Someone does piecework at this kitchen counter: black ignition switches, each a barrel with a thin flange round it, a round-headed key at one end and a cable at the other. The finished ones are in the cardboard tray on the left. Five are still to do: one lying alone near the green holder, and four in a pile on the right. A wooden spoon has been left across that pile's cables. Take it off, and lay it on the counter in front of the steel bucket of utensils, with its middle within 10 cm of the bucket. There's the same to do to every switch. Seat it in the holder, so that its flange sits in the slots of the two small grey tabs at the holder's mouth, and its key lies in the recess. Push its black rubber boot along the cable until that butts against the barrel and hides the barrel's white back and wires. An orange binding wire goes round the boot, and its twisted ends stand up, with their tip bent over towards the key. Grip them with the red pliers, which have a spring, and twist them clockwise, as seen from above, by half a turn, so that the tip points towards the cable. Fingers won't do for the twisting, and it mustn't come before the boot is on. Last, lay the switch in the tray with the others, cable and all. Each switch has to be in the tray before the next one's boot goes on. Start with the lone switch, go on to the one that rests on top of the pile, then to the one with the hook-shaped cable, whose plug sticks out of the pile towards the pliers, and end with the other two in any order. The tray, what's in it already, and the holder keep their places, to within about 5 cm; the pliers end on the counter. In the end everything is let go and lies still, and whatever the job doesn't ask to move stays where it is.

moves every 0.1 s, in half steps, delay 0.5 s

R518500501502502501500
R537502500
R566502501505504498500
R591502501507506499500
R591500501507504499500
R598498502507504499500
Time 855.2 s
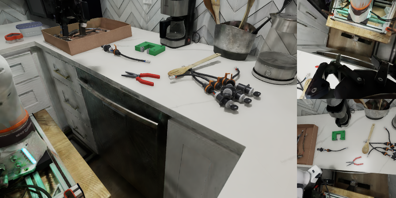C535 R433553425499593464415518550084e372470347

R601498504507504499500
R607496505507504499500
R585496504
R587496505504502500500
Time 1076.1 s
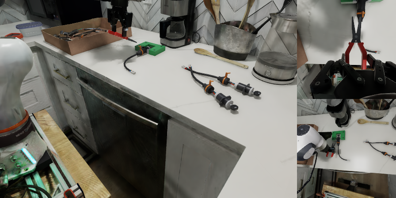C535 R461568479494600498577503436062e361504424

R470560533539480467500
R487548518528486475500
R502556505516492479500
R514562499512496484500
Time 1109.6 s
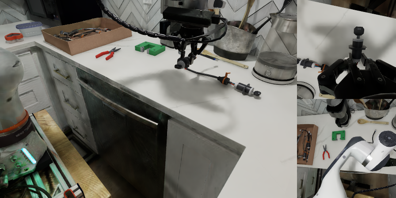C535 R532572416495600496421498561027e420476391

R469482556508556491490
R473482556508556491490
R474484554508556491490
R478484554508556491490
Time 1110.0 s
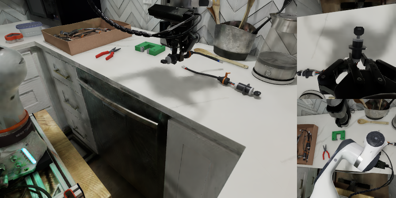C535 R523572424496600496445501584027e415473388

R481484554508558491490
R485484556508558491490
R486484557508558491490
R489486556508556491490
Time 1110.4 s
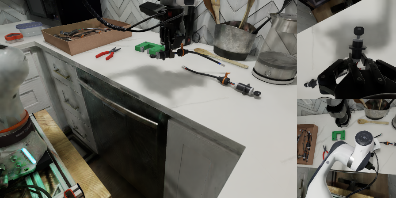C535 R517572431496600496471503596027e413472387

R492486555507556492490
R495488554507556492490
R498488556507558492490e500502504
R499490559507558492490e501504510
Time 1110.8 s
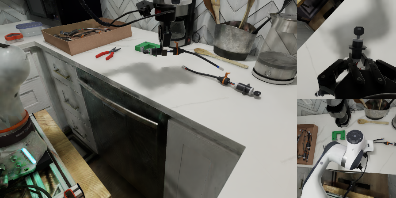C535 R513572437496600497497503600027e411472387

R499490564507558492490
R503486564505558491490
R505486565505558491490
R505488569504558493490
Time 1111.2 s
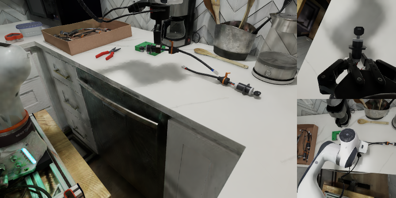C535 R509572444497600497525504597027e410472388

R503490573506558494490
R500492573506558494490
R498492572505560496490
R496490571505560496490
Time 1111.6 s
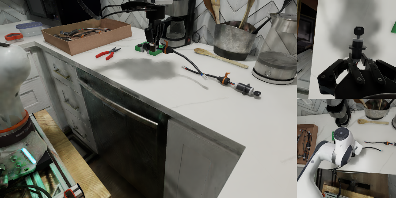C535 R505573450497600498552503585027e410472389

R496490571504560498490
R496488571504558498490
R497488570504558498490
R497488570504558498490
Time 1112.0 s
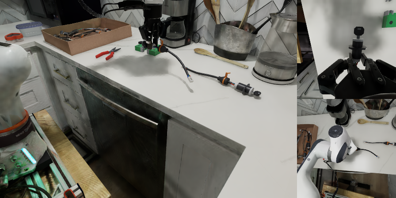C535 R503574457499600498574502567027e409473393

R496488569504558498490
R496488569505558496490e496520539
R496488569505558496490e497522537
R495490570504560498490
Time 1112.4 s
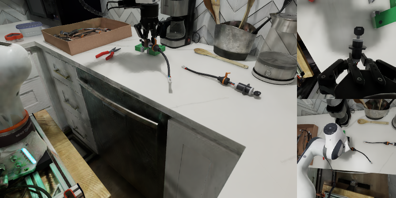C535 R500574465499600498590502543027e407475398

R491490573505560498490
R493490574505558498490
R492492576505558498490
R492492576505558498490
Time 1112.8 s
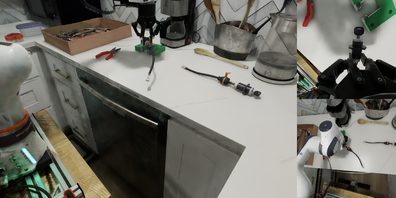C535 R497575473499600498599501511027e406478403

R493492574504558498490
R493492574504558498490
R493490574505558496490
R497504570506552497490
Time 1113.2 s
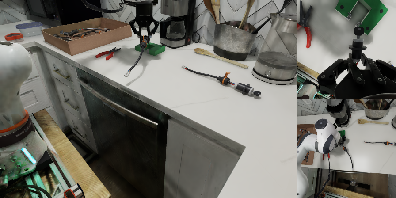C535 R494575479499600498599501485027e405480407

R500512562506546497490
R504518555505538498490e479548557
R509510544505526498490e477546553
R513510537505514496490
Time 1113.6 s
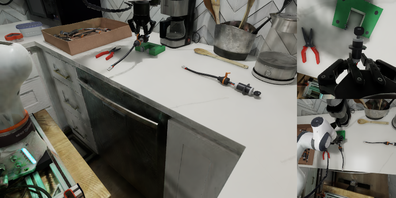C535 R491576487499600498589500454027e403484413

R515510534503508495490
R513508530505504496490
R514506528506504497490e482536536
R514504528508502498490e479538537
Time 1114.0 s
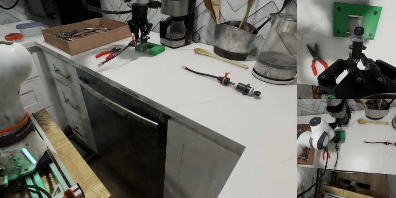C535 R489580491498600498580501439027e401488418

R515504527506500497490
R515508527505498496490
R515504527506496497490
R513496526506496497490e489528524
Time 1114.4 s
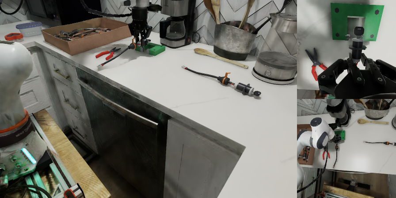C535 R489584492498600497578500437027e399491422

R513488526508496498490e489522519
R513486526508494498490
R513486526506494497490
R511488525506494497490
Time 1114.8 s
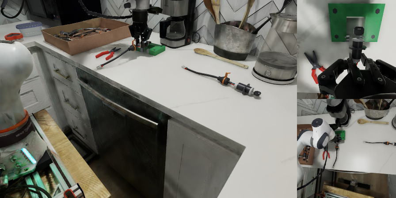C535 R489586492499600497577499436027e397494425

R510490519505496498490
R507494513
R503498506
hold
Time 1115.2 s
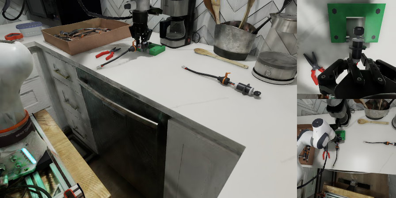C535 R490586493499600498577499436027e396496426

hold
hold
hold
R505506498
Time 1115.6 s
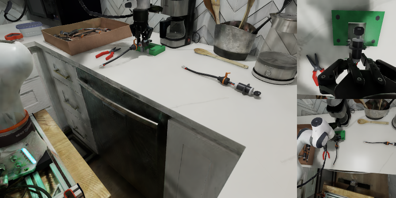C535 R491585496500600500578500437027e396497427

R508514498
R507522499500498500490
R504528500e495524518
R502530504e491526520
R501530503
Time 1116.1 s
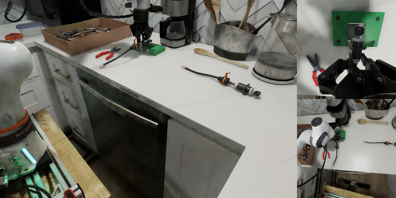C535 R491585496500600500578500437027e396498428

R500528500
R499524502
R501522503
R502524501e486526517
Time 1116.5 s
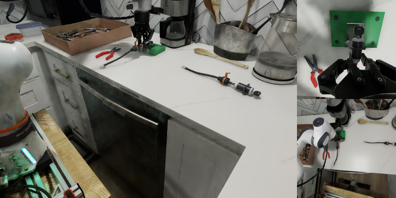C535 R492588496499600501578501438027e396499429

R502520501e483526518
R503520499
R503520499
R502518501
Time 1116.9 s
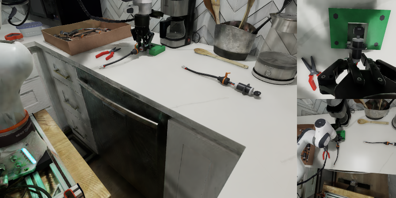C535 R491592496498600500579501438027e395502431

R502510501
R503506499e487510507
R503506499e490510506
R503506499
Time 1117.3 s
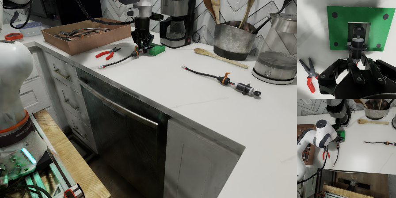C535 R491595496498600499579501438027e394505433

R503506499
R503506499
R503506499
R503506499
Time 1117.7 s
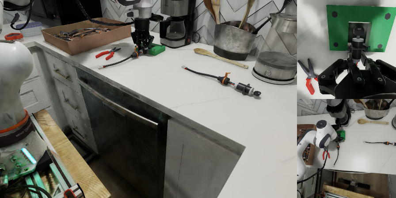C535 R491595496498600500579501438027e393506433

R503506499
R500500500502500501519
R500494500502500501519
R500494500500500500519
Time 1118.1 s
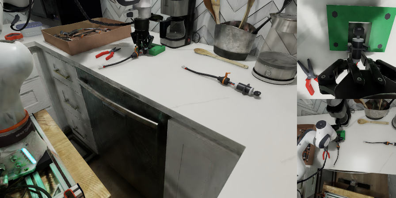C535 R491595496499600499579500438027e392507434

R499494497500500500512
R485484482500502500500
R472474468500504500500e456486489
R458480453e440480484
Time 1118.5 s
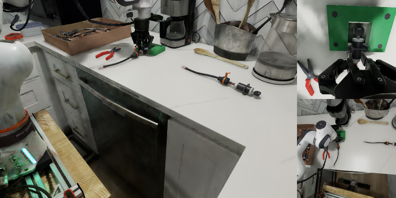C535 R491595496500600500579500438034e392507434

R446490444
R443508442
R449520444
R464516459
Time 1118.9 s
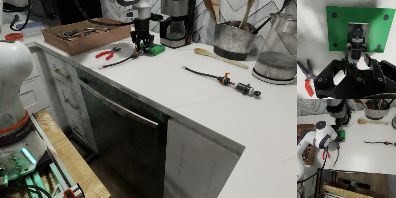C535 R491594495501600500578499438046e390507433

R476508473
R486500485
R489496491
R489494496
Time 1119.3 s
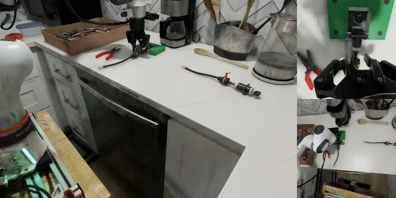C535 R485594488502600500578498437046e382505432

R488494498
R487494499502502504460
R488494500501500503460
R493496501501500503460
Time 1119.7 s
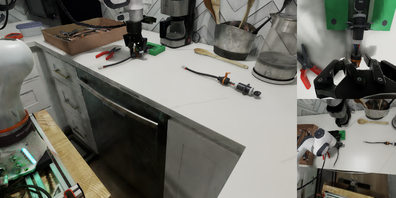C535 R484596485502600499578498437046e379505431

R497498498499500502467
R501500498497500501469
R501500498498500499469
R501500498498500499469
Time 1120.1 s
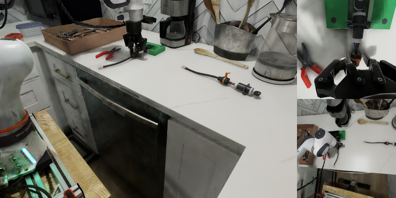C535 R483595485501600500578499437033e379504431

hold
hold
hold
hold
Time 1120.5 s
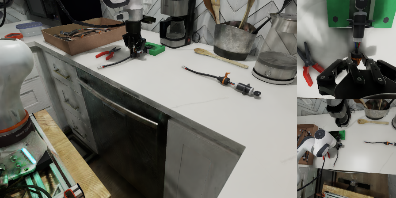C535 R482595485500600501578500437031e379503430

R503510502
R502520504
R513522517e512526519
R524522527e525534525
R533522539
R542524547
R539524545
R539526545
R537528544
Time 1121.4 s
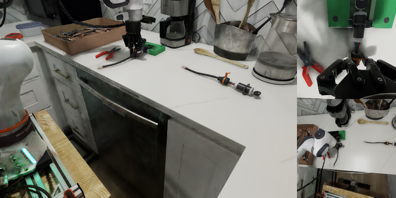C535 R482595486500600500578500437031e380503430

R537528544e531564538
R533528539e525564537
R534530538
R532530537
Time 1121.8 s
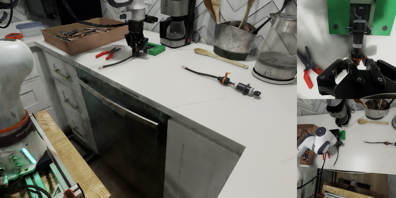C535 R485595489499600501578501438031e384504432

R532532537
R532532537
R532532537
R530532533e523558529
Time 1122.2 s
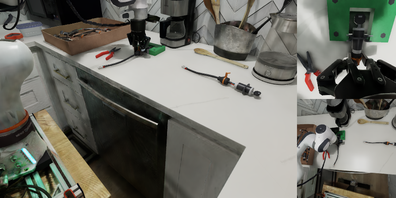C535 R487595492499600501578501438031e386506433

R529532530e518556529
R529532530
R529532530501502494490
R529532530501502494490
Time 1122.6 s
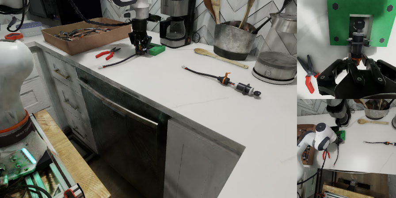C535 R489595494499600500578501438031e388508434

R529532530501502494490
R529532530501502494490
R529532530501502494490
R529532530501504494490
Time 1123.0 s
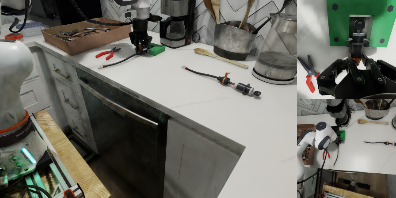C535 R489595494498600499578501438031e389509435

R529532530501504494490
R514516515502504492490
R500500500502504492490
R500500500502504492521
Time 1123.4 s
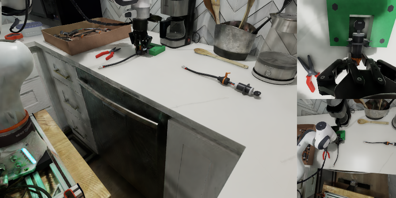C535 R489595494498600499578501438031e389509435

R500502500501502494521
R503508502503502495521
R506512501502502497513
R506490501502502497505
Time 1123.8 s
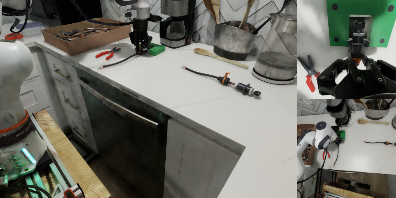C535 R489595493498600499578501437031e388509435

R505464503e489516507
R481434505506498494500e462498494
R454414508508494493500
R424440512512488491532
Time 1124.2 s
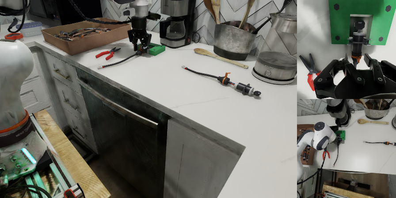C535 R488593493499600499578500437053e386509435

R400472515517484491532
R392498512519484490528
R424510505516488493519
R428512501517488491510
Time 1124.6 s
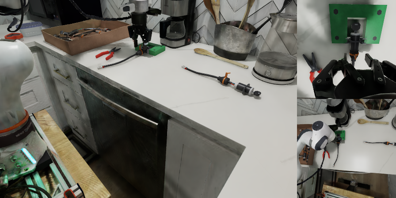C535 R488584493503600501577498437052e382508433

R429508504519486490500
R420506508522484489500
R437502506518488492500
R432502507519488490500
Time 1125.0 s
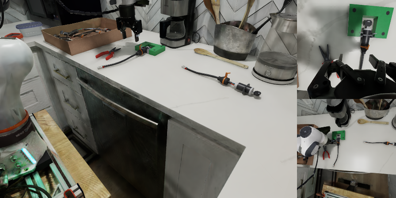C535 R474580496508599508581498442082e368505428

R431502509520486488500
R422504511523484488500
R434528511519486488500
R451550509516490488500
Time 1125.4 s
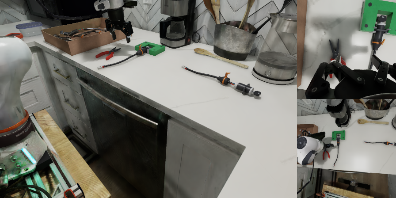C535 R462582497511598516585499447083e356504422

R479542504510494490500e470516488
R502550504505496491500e490520506
R512548507504496493500
R514536512505496496500
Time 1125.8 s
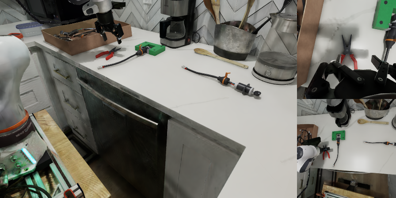C535 R450584499513596526588501452083e347503415

R508528502505498496500
R506520494505498496500
R501514489505498496500
R499508493505498496500
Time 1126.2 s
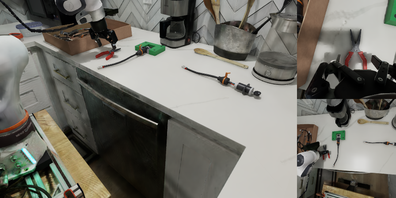C535 R446592498515595529589500454083e343504412

R497504494505496496500
R496500495505496496500
R497498494505496496500
R497496494505498496500
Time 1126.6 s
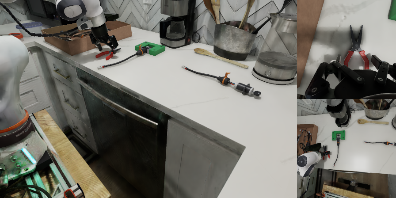C535 R446597497515595529589500454083e343505412

R497492494505498496500
R498490495506498497500
R501488498506498497500
R503486502506498497500
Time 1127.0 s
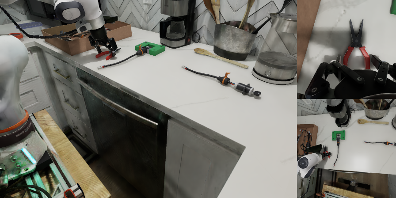C535 R445598494515595528589500454083e341505411

R505486507506498497500
R506486510506496497500
R506484510506496497500
R506484510506498497500
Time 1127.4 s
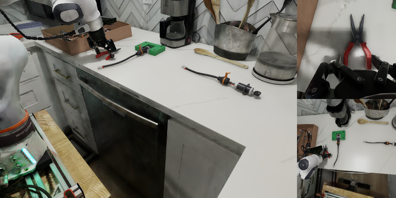C535 R444599492515595528589500454083e340505410

R505488507505498496500
R504492505
R503498502
hold
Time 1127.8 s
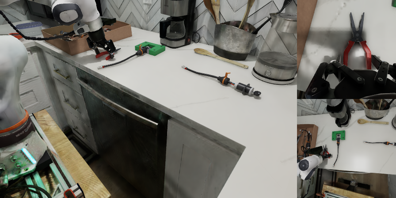C535 R444599492515595528589500454083e340505409

hold
hold
hold
hold
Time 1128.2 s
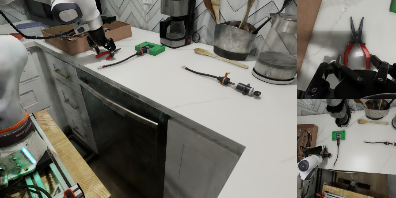C535 R444597493515594531589500455083e340505409

hold
hold
hold
R497500501501500503478
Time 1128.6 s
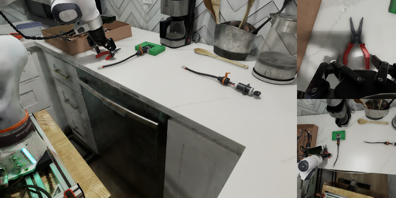C535 R445597493516594531589499455083e339506409

R497500501501500503478
R497500501501500503482
R497502501499500502491
R496506500
R496506500
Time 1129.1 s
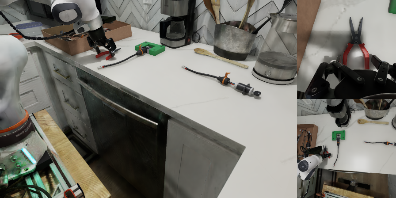C535 R445597493517594531589499455080e339506409

R496506500
R496506500
R496506500
R496506500
